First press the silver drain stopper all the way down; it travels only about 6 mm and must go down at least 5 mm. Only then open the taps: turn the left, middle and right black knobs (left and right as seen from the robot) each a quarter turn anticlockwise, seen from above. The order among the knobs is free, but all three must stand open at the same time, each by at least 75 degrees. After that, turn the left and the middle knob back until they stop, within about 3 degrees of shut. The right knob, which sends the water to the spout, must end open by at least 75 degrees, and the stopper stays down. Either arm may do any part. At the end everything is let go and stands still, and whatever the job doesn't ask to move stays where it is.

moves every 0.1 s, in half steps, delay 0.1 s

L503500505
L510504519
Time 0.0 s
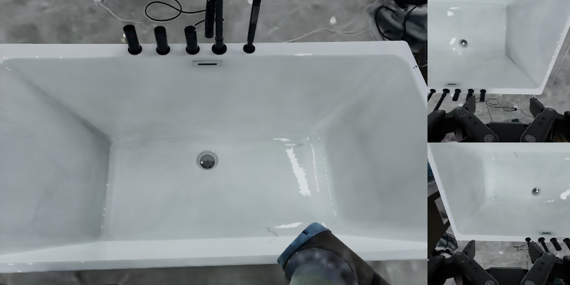C563 R592586332500588548400502497088 L405583326497586551400499496088

L521510543500504500500
L531516568500506500500
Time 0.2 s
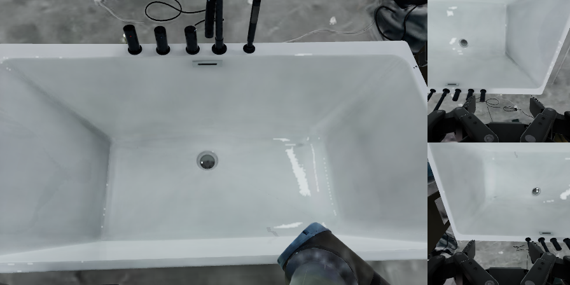C563 R592586332500588548400502497088 L406584328497586551400499496088

L544522589500510500500
L556532608499510501500
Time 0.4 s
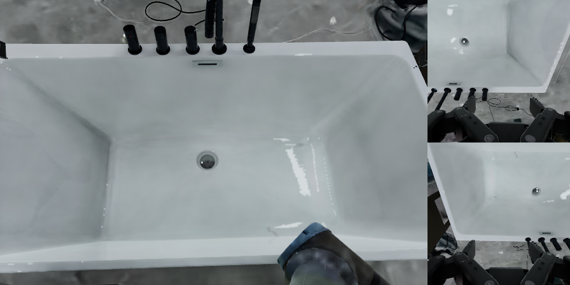C563 R592586332500588548400502497088 L409585334498586551400499498088

L570546623497512500500
L581562638497512500500
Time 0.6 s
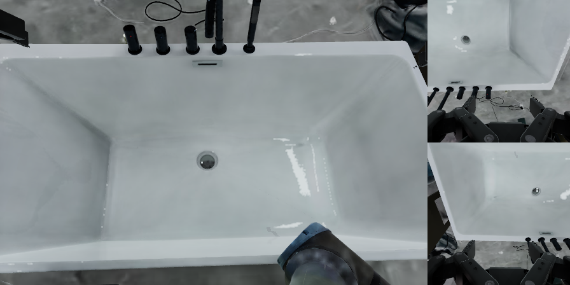C563 R592586332500588548400502497088 L414589344499586551400499501088

L591578647499514499500
L602598654500516500500
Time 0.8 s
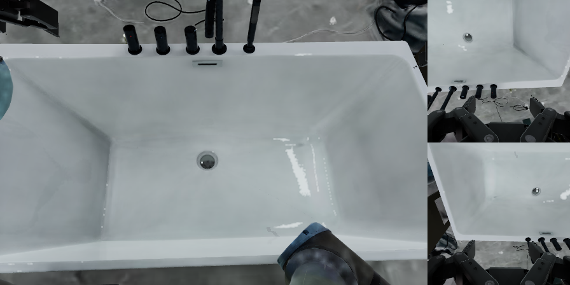C563 R592586332500588548400502497088 L421594356502587550400499505088

L610618653499518501500
L617642651497518500500
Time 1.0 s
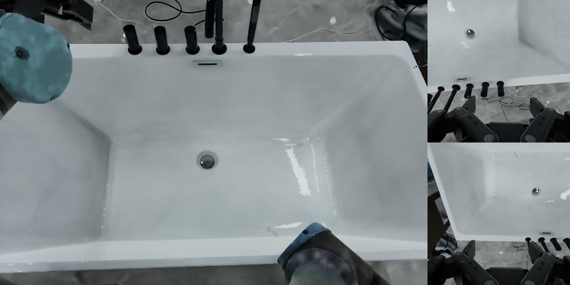C563 R592586332500588548400502497088 L430604370504587550400499510088

L625662645497520500500
L627684634497520500500
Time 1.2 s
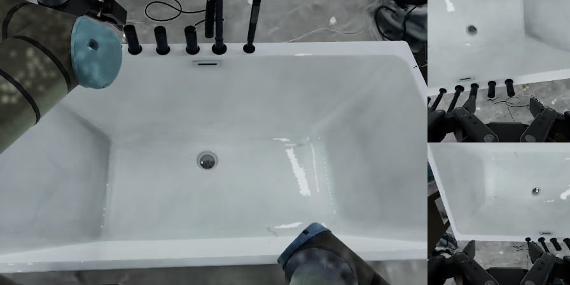C563 R592586332500588548400502497088 L441617384507587549401499516088

L632704619499520501500
L628724600497520500500
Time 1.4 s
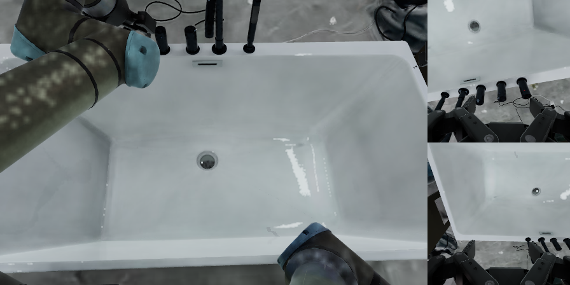C563 R592586332500588548400502497088 L452633396510587548402499522088

L627740580497520500500
L617752558497520500500
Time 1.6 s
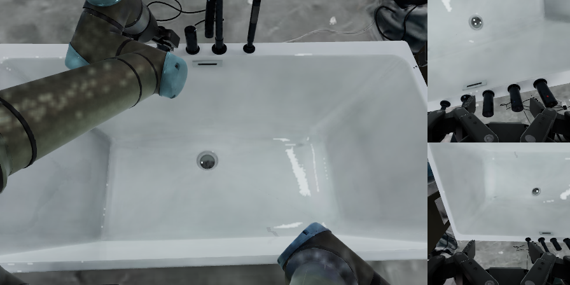C563 R592586332500588548400502497088 L464654405513588546404499528088

L611760534499520501500
L598764510499520501500
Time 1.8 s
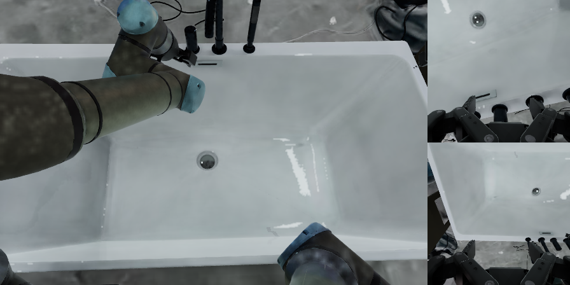C563 R592586332500588548400502497088 L474676410515588545406499534088

L588764487497520500500
L572758467497520500500
